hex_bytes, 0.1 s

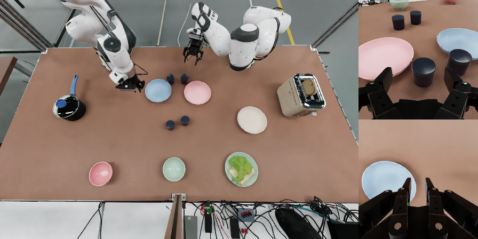R -279 776 477, 0 100 0, -100 0 2, 28. L 67 818 725, -30 40 -87, -94 0 33, 78. Camera 940, -1 94 33, 100 1 0

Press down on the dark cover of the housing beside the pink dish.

8008008008037FD7F8ADA8008008008068058081D7
